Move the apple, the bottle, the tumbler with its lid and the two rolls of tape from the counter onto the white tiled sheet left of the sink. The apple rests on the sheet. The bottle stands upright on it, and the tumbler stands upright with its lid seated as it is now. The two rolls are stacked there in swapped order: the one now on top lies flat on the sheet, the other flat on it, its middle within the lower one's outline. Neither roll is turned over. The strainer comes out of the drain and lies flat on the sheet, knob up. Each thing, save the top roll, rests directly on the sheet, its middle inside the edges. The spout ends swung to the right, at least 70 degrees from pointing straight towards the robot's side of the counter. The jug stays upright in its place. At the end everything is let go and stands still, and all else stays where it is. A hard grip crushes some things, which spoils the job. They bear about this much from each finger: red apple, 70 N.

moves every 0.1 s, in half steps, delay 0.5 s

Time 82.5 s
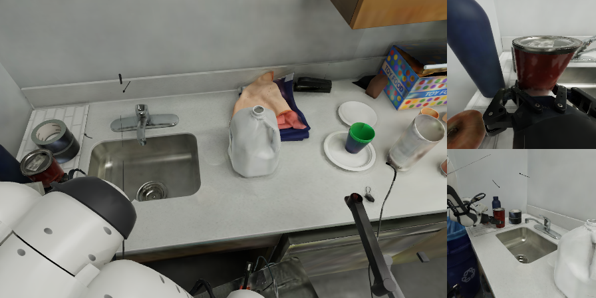C554 R359692371488535593599500513079e442586276

R509490470
R512484454
R516478444
R527472425
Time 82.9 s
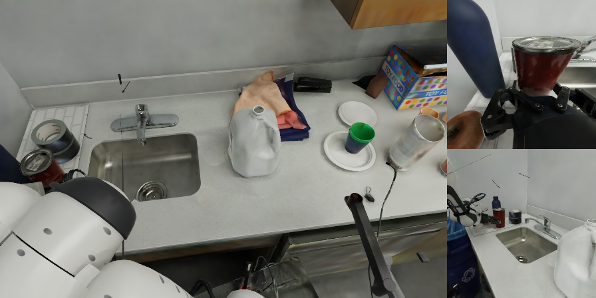C554 R359692371488534593599500513088e442586276

R539468410496502501500
R569476410491502507500
R598488414487504513500
R624490434475516520500
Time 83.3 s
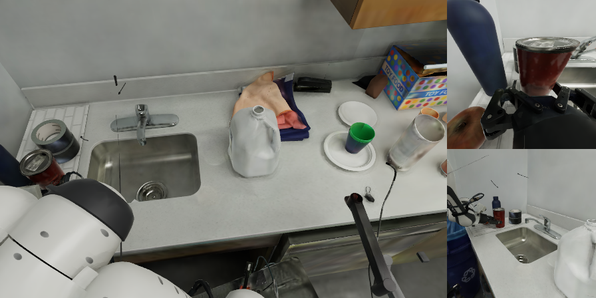C554 R358691368487533594599500513088e442586274

R638486452466526525500
R639478469451542531500
R636470484442554536500
R622464500439562539500
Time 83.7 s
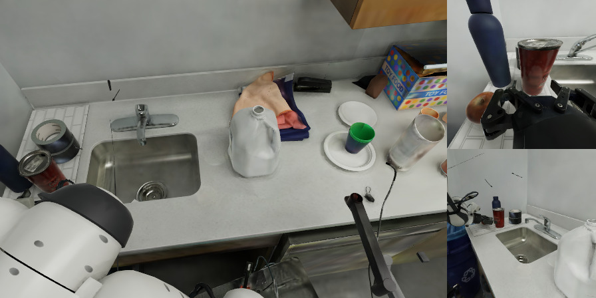C554 R360689358486534593599503514088e445581270

R609462508439564539500
R592464519439566539500
R580468526440564540500
R561468538441564542500
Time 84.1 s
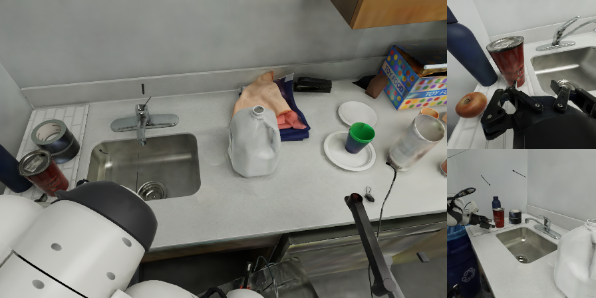C554 R376689353495546589599516497088e455574267

R546468548442564543500
R538468557444562545500
R534468562445562544500
R538470564447560540500
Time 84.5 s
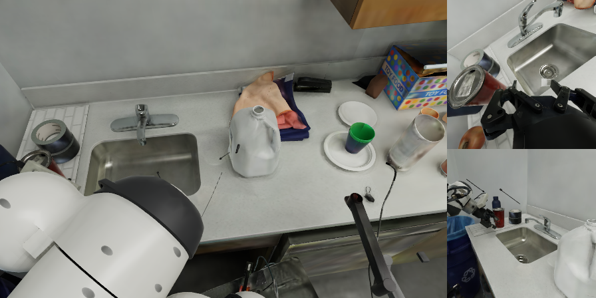C554 R393685356514571569585527455088e466568266

R537474563449558535500
R546478558455550530500
R554482554461542528500
R568488540473528521500
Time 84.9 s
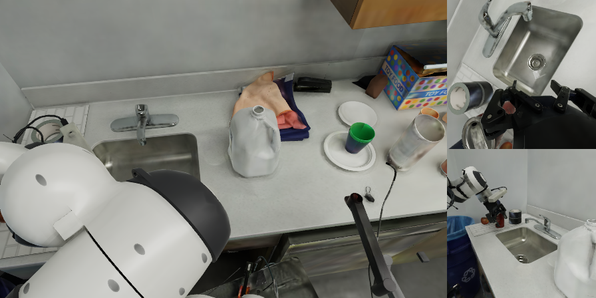C554 R403680363517591538555524420088e471567268

R578490530481516515500
R578492517490506510500
R574492510493502508500
R579490509496498508500
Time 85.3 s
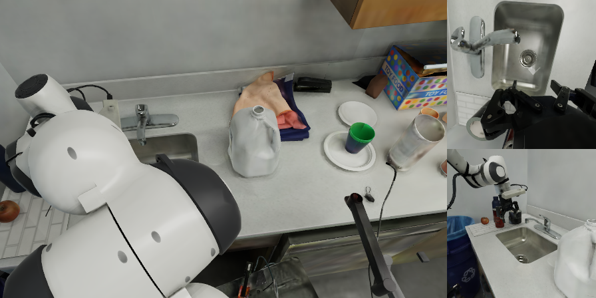C554 R412676371508599511523509403088e473568273

R586490508498496507500
R597488520498496507500
R606488531498498507500
R605488545501498507500
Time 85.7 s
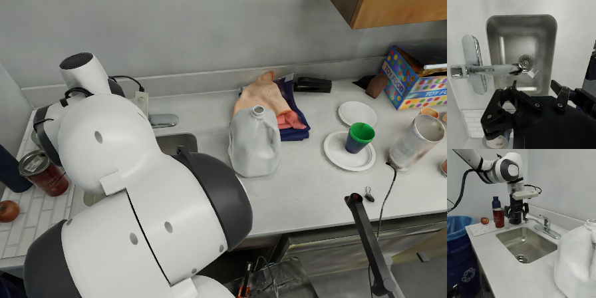C554 R423676377503600501512501401088e475569277

R600488556501498507500
R588488568501496507500
R577490584501496507500
R564492600499496506500
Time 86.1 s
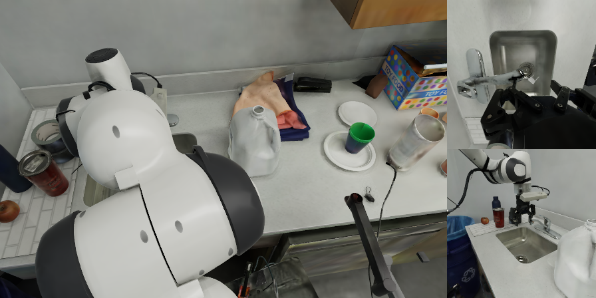C554 R436676381503600500512500401088e478569277

R557496613499496506500
R543498622
R532498628
R518498616
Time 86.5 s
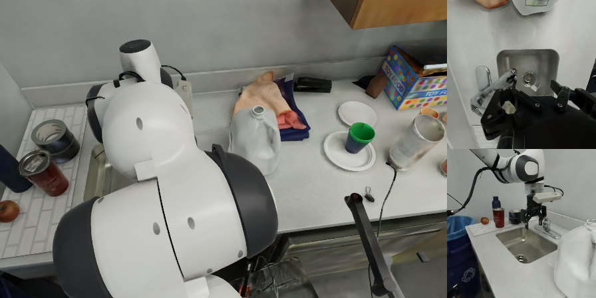C554 R452675388502600500511500401088e480569280

R508498603501496504500
R500498574501496504500
R496496549501496504500
R495494532501494504500
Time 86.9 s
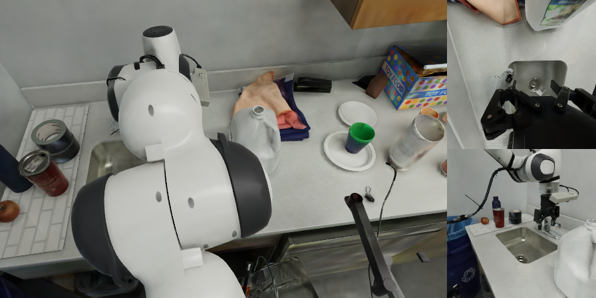C554 R461675401502600500511499401088e480574288

R495492522502494506500
R497490518501496507500
R497490515501496507500
R498490514501496507500
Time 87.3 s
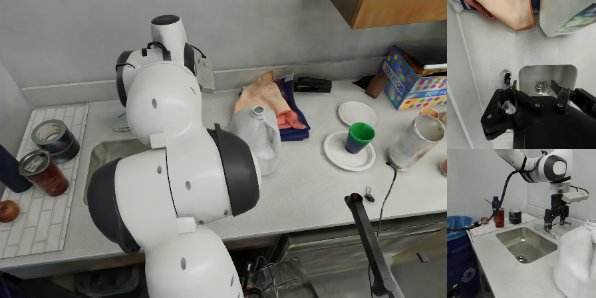C554 R464676413503600499510499401088e478580297

R498492514502496506500
R498492514502496506500
R498492514502496506500
R498492514502496506500
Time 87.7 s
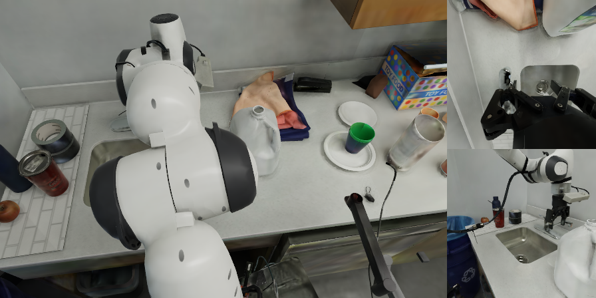C554 R463676414503600499511499401088e478582299

R498492514502496506500
R498492514502496506500
R500494513502496506500
R500496510
R501498507
R501498504
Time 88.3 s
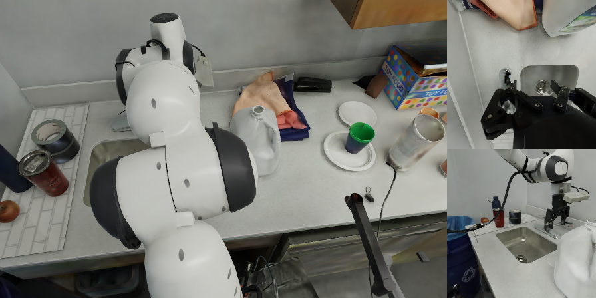C554 R463676415503600499511498401088e478582299

hold
hold
R497496477501500502460
R495492453501500502460
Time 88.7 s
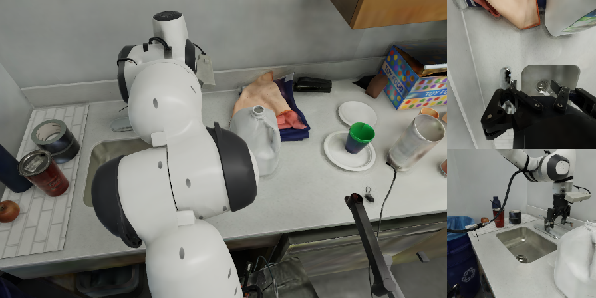C554 R463675416501600499513499401088e478582300

R481508421501500502460
R464522393501500502460
R436560377503500500461
R415590368504502499471
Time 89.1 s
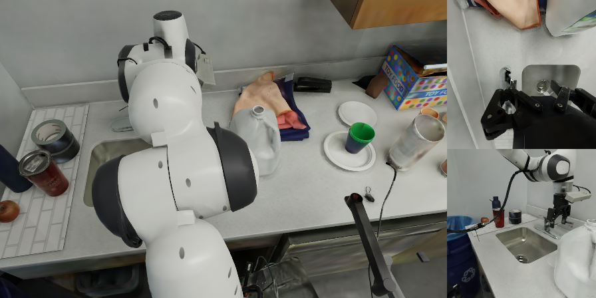C554 R463675416500600499513499401086e478582299

R402618371503502498480
R400632375505502496490
R405640387505502496500
R409642399506502498500
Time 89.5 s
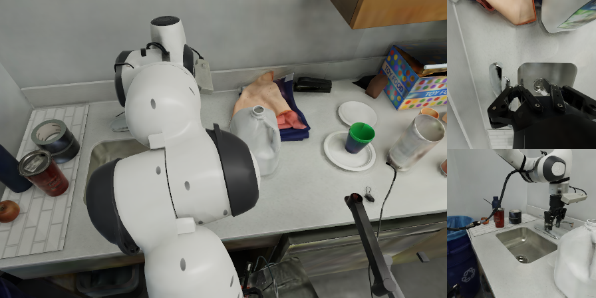C554 R460677410500600498514498401051e478580296

R420646418506504498500
R428648435504504499500
R446636451
R460624466
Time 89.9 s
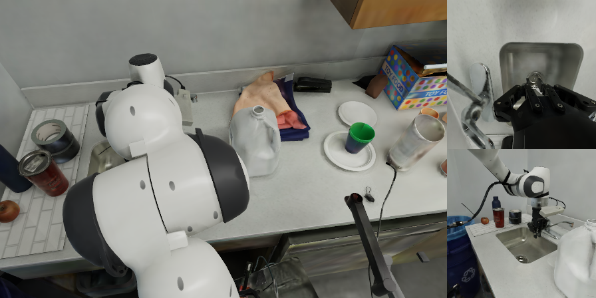C554 R446692396499600498514498401026e475577292

R475580479
R487542487
R489512493
R489496496
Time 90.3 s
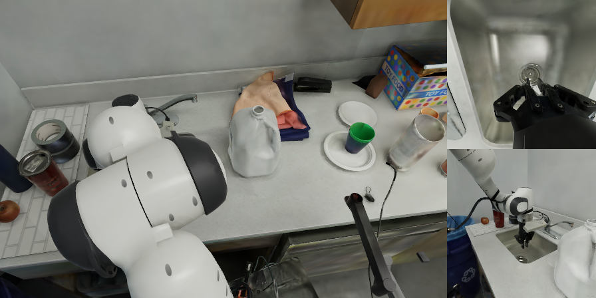C554 R431716382500600498514498401026e467582294

R489492496
R491494492
R493496491
R493498491
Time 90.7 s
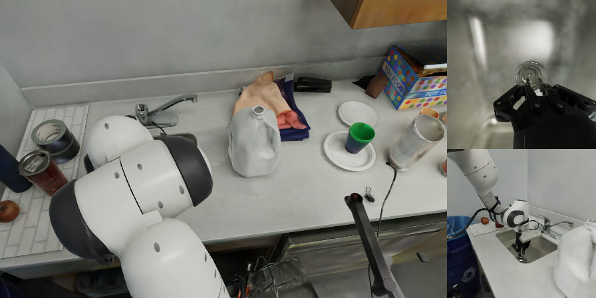C554 R429730379501600498514498401026e463588299

R491498489
R491498489
R493498491
R491498489
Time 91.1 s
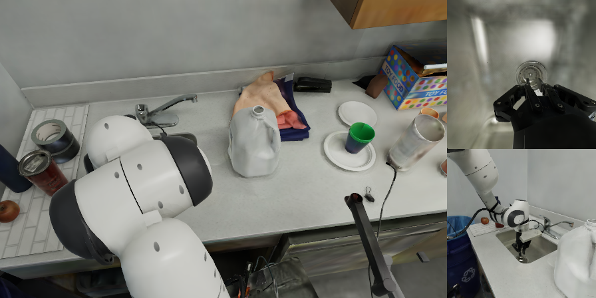C554 R428729380500600498514498401026e463588299

R491498489
R491520489
R491544489
R488570489
R487590490
R487588493
R486580496
R486560498
R487544500
R486524498
R488510497
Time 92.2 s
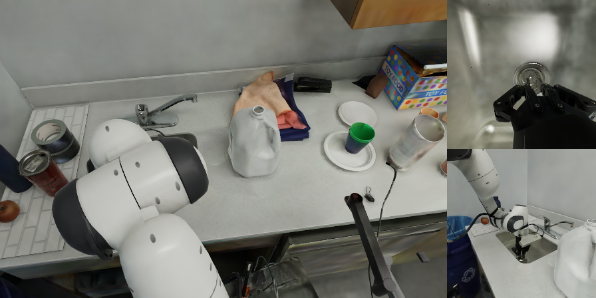C554 R428738379501600498514498401026e461592302

R486502496
R488498494
R488500494
R488500492
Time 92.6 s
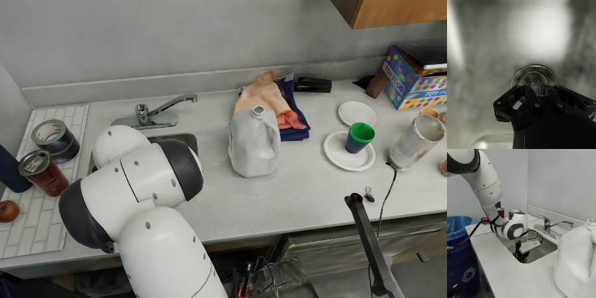C554 R428748379501600498514498401026e459598306

R490500490
R490500490
R490500490
R490500490
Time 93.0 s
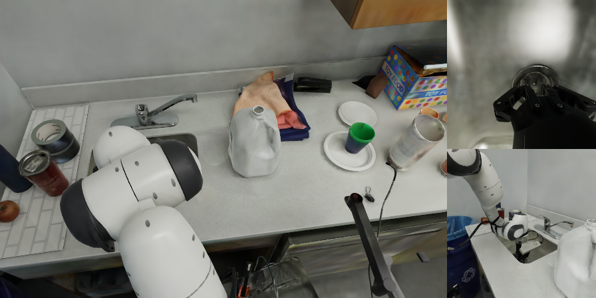C554 R428748380501600499514498401026e459599306

R490500490
R493500491
R498502491
R502500493
R503498495
R503498495
R503498495
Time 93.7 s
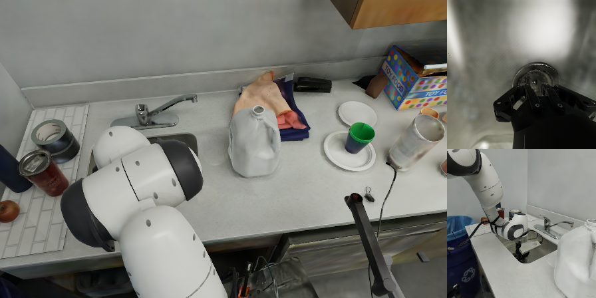C554 R427748380500600499513499401026e459599307

R503498495
R503498495
R503498495
R503498495
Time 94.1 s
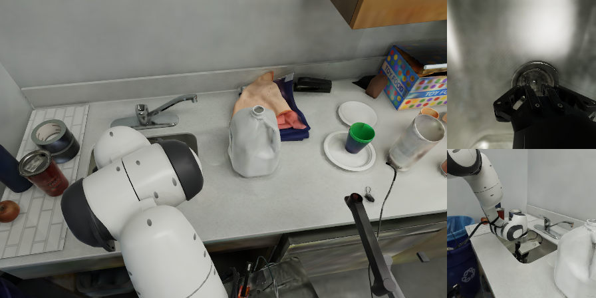C554 R426749379499600500512500401026e459599307

R503498495
R503498495
R503498495
R503498495
R505498496
R503498498
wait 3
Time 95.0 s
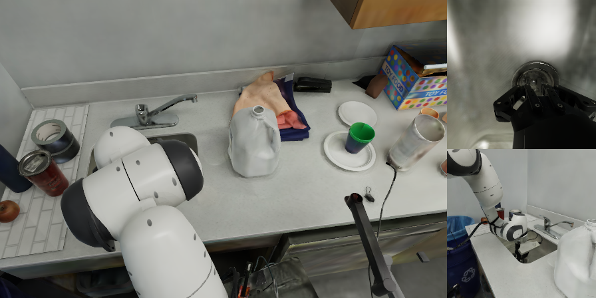C554 R426749379499600500512500401026e459599307

hold
R501498502499500498474
R501496502499500498474
R500498500499500498478
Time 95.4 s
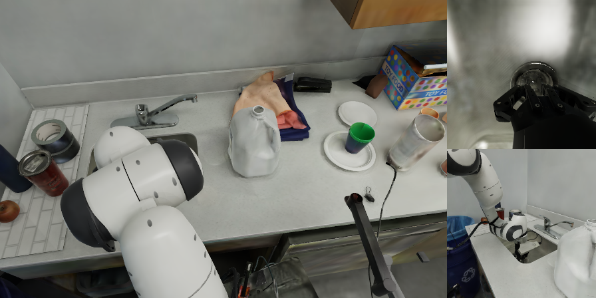C554 R427749378499600500512500401026e459599306

R500498500499500498487
R500474500499500498490
R500452500499500498490
R497410500499500498490
R496374495
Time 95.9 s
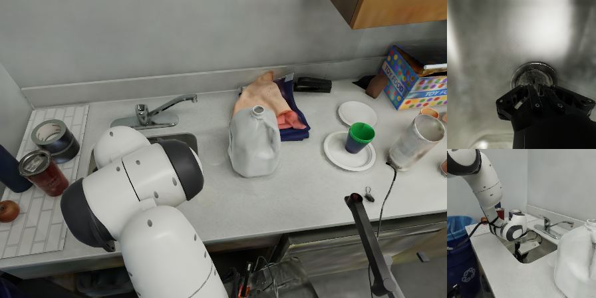C554 R427749379500600500513500401012e459599306

R472342487
R450326473498504497490
R424326456
R406334442
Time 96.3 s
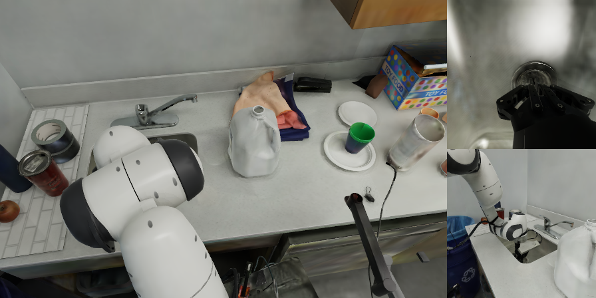C554 R426748379500600500513500401011e459598306

R397346431499504498490
R393356427
R393372411
R392386399
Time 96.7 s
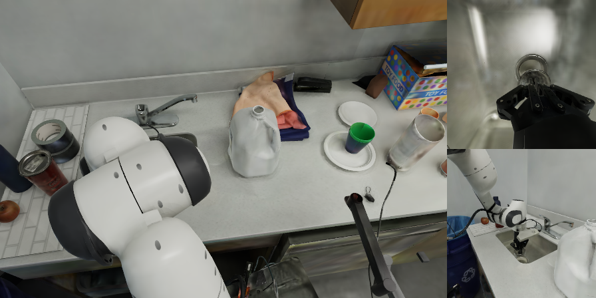C554 R423730379499600500513501401011e463588299

R389408384
R389426374
R388448369
R388462372
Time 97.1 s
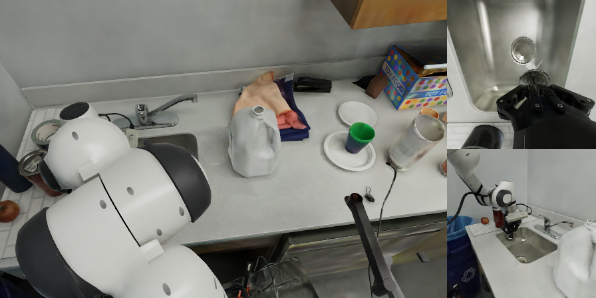C554 R405704369499600501512501401011e464577285

R394480390
R400494406
R420516438
R435534463
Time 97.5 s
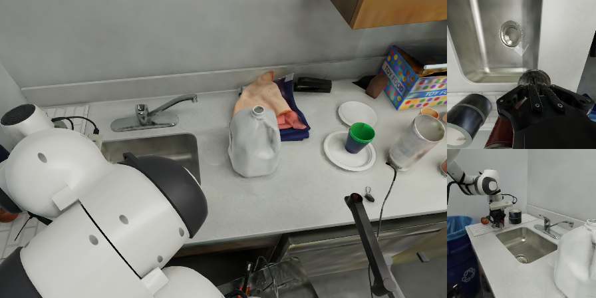C554 R387690351499600501511501401011e464572276

R454550488
R465558505
R470550514
R471540515
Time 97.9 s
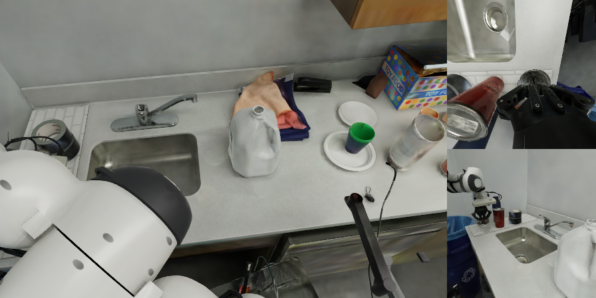C554 R372688332499600501512501401011e461572271

R474522516
R474508516
R474502516
R474498516
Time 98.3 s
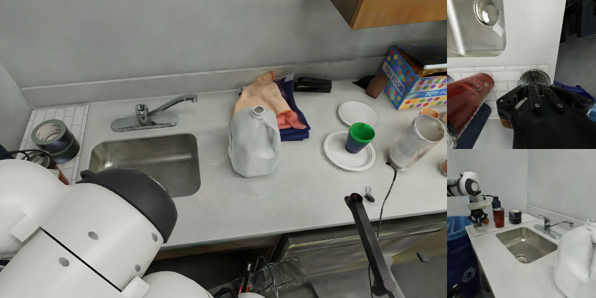C554 R368693327501600500511499401011e458573271

R476500514
R476500514
R476500514
R476500514
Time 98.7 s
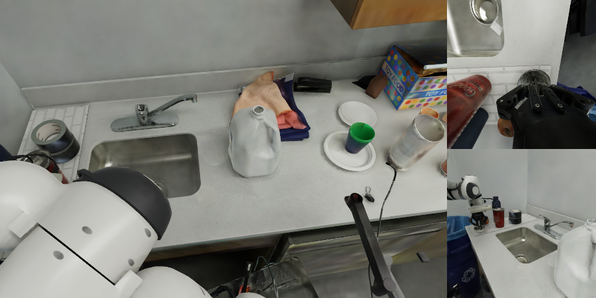C554 R368699327501600499511499401011e456575273

R477500513
R477502513
R479502512
R482504509
R483504508
R485502510
R485502510
R485502510
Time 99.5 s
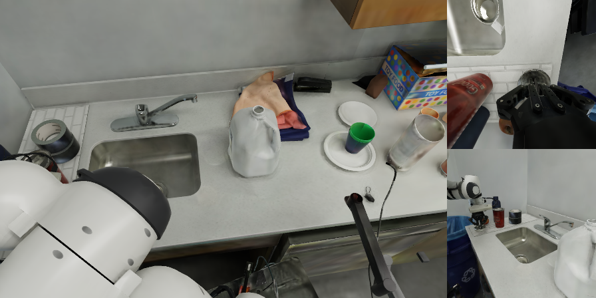C554 R367698328501600499511499401011e456575273

R486502508
R486502508
R488502507
R489502506
R489502506
R491502505
R494502502
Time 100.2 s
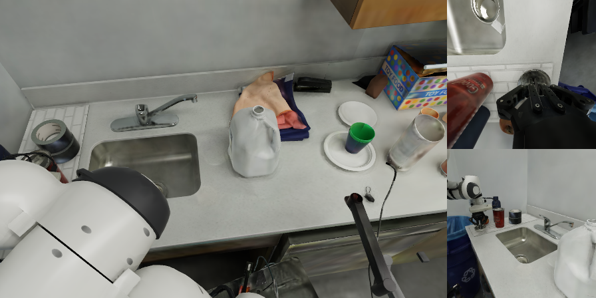C554 R366698328501600500511499401011e455576273

R497500502
hold
hold
R498498501500500500520
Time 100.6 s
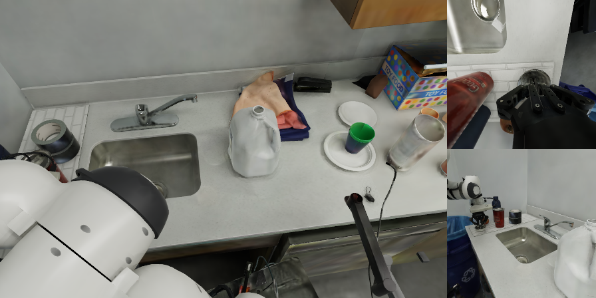C554 R365698329500600500511500401011e455576274

R498498501500500500520
R498498501500500500519
R500498500500500500510
R500478500
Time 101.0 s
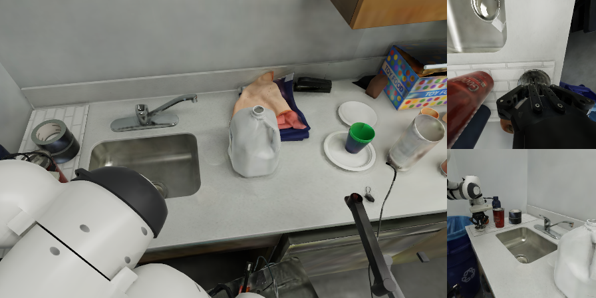C554 R365698329500600500511500401011e454577274

R502456499
R506418498
R518386493
R538362490
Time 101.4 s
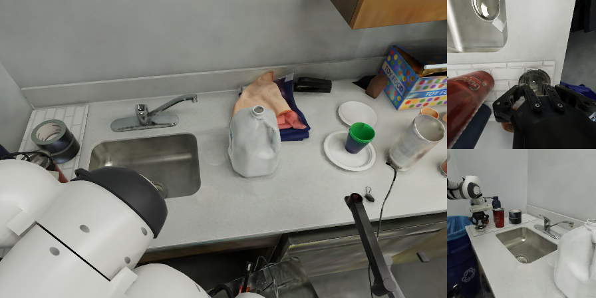C554 R365698329500600500511500401029e454577274

R554352488
R572360488
R584372487
R583394485493496498500
